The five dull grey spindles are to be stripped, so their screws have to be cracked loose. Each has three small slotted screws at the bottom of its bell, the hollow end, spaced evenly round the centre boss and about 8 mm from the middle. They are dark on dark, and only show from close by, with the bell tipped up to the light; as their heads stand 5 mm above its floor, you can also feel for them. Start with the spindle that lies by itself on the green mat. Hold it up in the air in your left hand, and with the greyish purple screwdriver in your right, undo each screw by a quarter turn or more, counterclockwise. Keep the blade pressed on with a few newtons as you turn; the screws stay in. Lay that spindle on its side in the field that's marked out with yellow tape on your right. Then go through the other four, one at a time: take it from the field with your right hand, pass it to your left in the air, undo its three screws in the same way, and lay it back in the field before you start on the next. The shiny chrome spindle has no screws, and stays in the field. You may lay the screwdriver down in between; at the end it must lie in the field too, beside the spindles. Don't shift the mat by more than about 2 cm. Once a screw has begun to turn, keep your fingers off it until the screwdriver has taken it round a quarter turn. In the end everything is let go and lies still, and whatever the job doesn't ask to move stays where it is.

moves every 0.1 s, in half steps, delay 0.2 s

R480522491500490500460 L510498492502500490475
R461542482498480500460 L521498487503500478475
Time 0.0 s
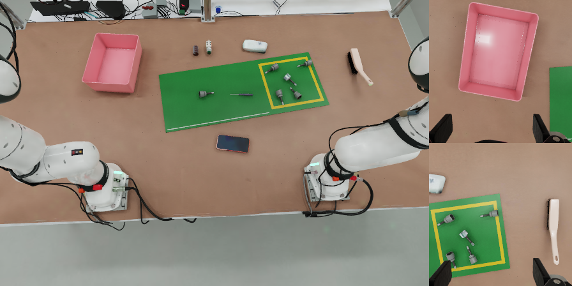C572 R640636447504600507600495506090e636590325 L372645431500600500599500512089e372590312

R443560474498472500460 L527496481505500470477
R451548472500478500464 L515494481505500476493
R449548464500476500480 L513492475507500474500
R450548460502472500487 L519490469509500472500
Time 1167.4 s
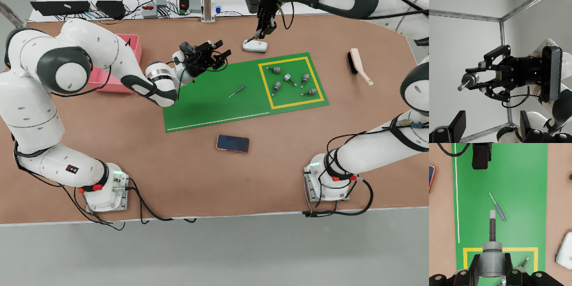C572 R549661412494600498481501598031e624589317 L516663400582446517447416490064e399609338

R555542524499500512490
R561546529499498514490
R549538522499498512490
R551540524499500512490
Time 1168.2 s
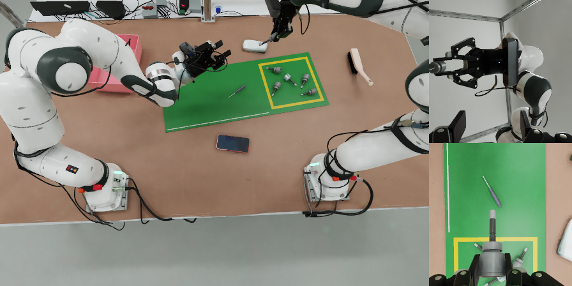C572 R567674420488599496481502598031e628588317 L516663400582446517447416489064e399609338

R553540526501500512490
R559546532501500512490
R545538528502500510490
R547542530499500512490
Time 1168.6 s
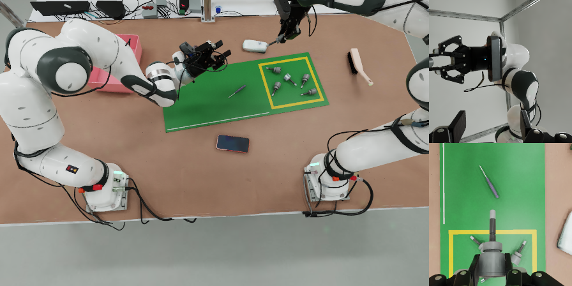C572 R576679424485599496480501598031e629588317 L516663400582446517447416489064e399609338

R549546536499500512490
R556554542499498514490
R542548538499500512490
R546550540500500510490
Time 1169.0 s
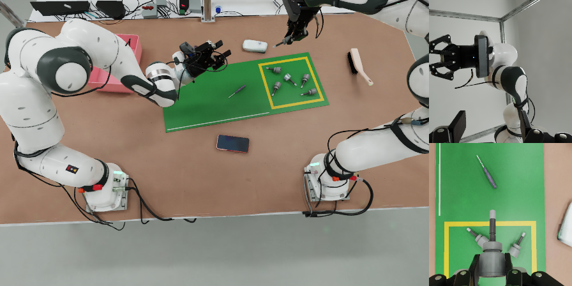C572 R585685427482598495481501598031e630588319 L516663400582446517447416489064e399609338

R548550542502500510490
R554554546501500512490
R542544538501500512490
R546548540499500512490
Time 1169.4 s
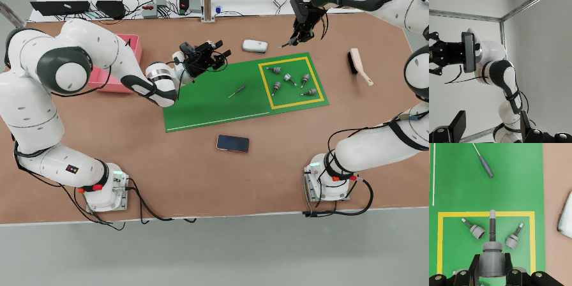C572 R594691431480598494480501598031e631589323 L516663400582446517447416489064e399609338

R550550542500500510490
R558554546501500512490
R544544544502500510490
R548546548502500510490
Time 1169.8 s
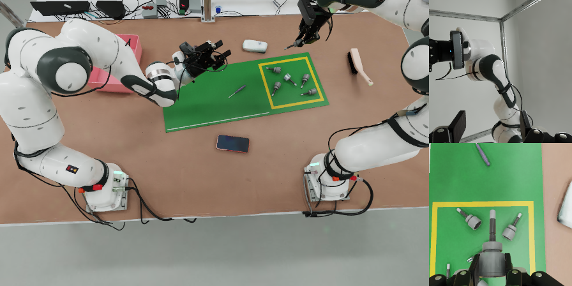C572 R603697435477597494480502598031e633591327 L516663400582446517447416489064e399609338

R550546552502500510490
R556550556501500512490
R544542552502500510490
R546550552501500512490
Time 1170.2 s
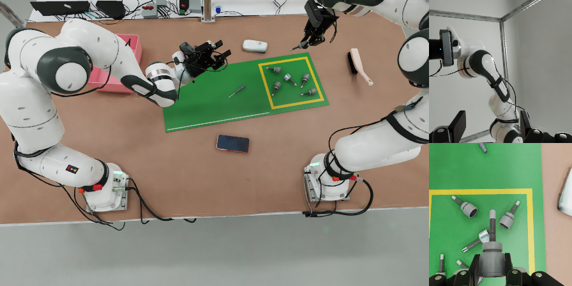C572 R611703438474596493480502598031e634593332 L516663400582446517447416489064e399609338

R546556554501500512490
R552564556501500512490
R542554550502500510490
R532566545501502512490
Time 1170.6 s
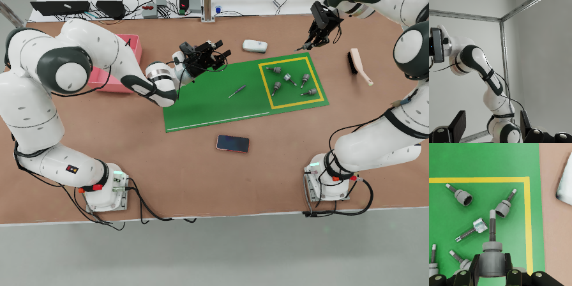C572 R619710442471595492480502598031e636596338 L516663400582446517447416489064e399609338

R524578541501504512490
R520586539501506514490
R517574535501504512490
R511568530502504510490
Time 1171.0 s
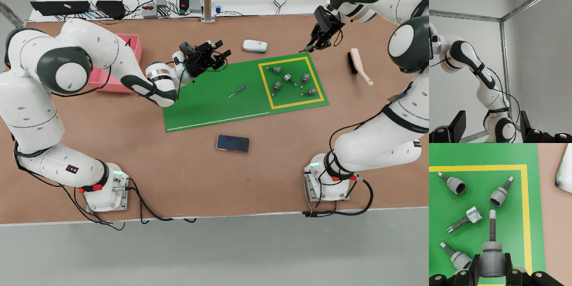C572 R625719445467594492481502598031e638600345 L516663400582446517447416489064e399609338

R505560528502504510490
R499552524504504510490
R497546522504504510490
R497542522504504508490
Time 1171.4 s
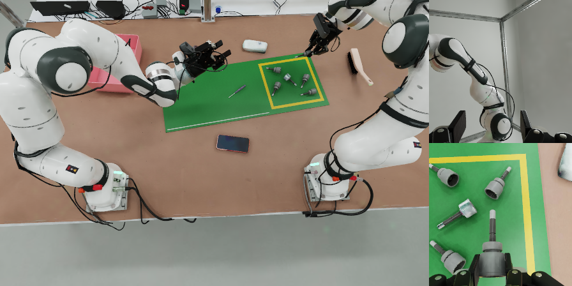C572 R627728447463593491483502598031e639604350 L516663400582446517447416489064e399609338

R499536522504504508490
R497532522504502508490
R497530520504502508490
R497530522504502508490
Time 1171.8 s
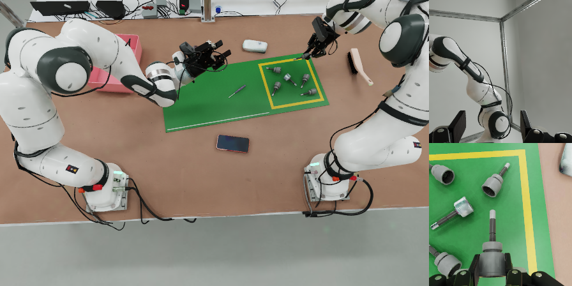C572 R627733447462592492484502599031e640606353 L516663400582446517447416489064e399609338

R499530522504504506490
R499526522504502506490
R497520520504502506490
R497514520504502506490
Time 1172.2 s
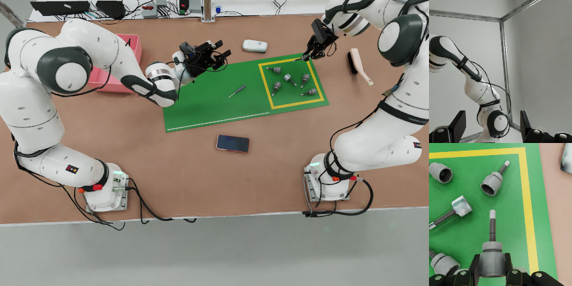C572 R627736447461592492484502599031e640607354 L516663400582446517447416489064e399609338

R497512520504502506490
R497510520504502506490
R497512520504502506490
R499512518
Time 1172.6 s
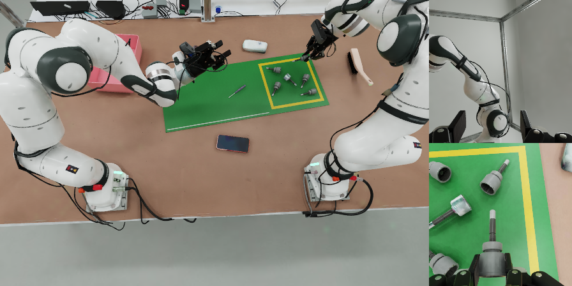C572 R627737447460591492485502599031e640608355 L516663400582446517447416489064e399609338

R501510512
R500506508
hold
hold
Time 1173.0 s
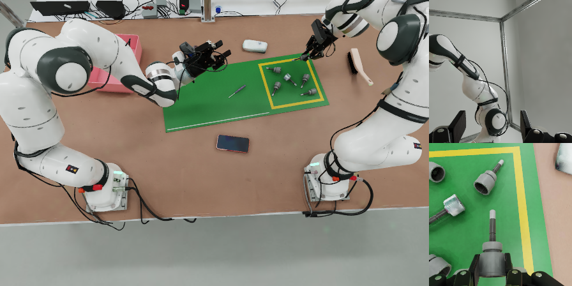C572 R627738449458590493485501599031e641609356 L516663400582446517447416489064e399609338

R498496498
R500496496
R500496496
R500496496
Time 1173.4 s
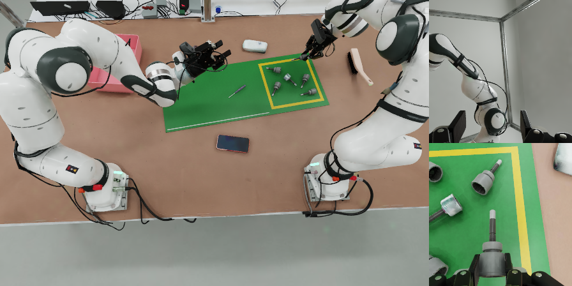C572 R627738450458590494485500599031e641610357 L516663400582446517447416489064e399609338

R500496496
R500498496
R500498496
R500498496
R500498496
R500498496
R500498496
R500498496
R500498494
R500498494
R500500494
R500500494
R500500496
R502516498
R502530500
R502544500
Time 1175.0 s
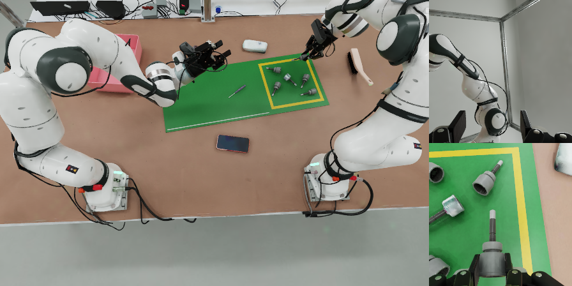C572 R627738449458590493485501599031e641609356 L516663400582446517447416489064e399609338

R500556504
R500564508
R498568510
R498560512
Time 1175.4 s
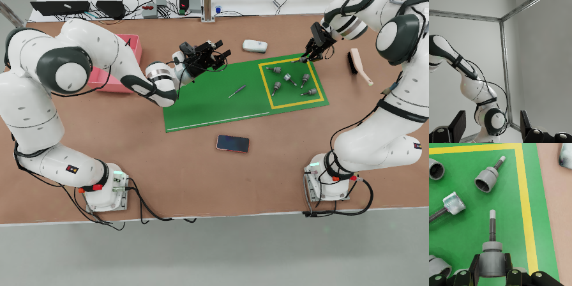C572 R627743448458590493486501599031e641610358 L516663400582446517447416489064e399609338

R497548514
R497536516
R495530518
R495528520
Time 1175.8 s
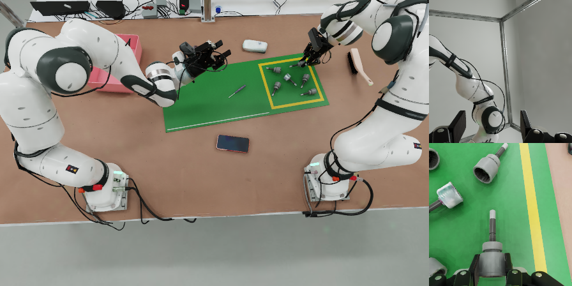C572 R627749447458591493486502599031e641613360 L516663400582446517447416489064e399609338

R495528520
R495526520
R495522520
R493520522502498500522
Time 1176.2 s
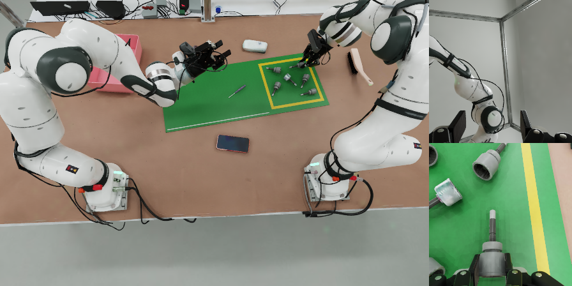C572 R627750447458591493486502599031e641614361 L516663400582446517447416489064e399609338

R493516522502498500522
R493514520502498502522
R497512516502498502514
R500510508
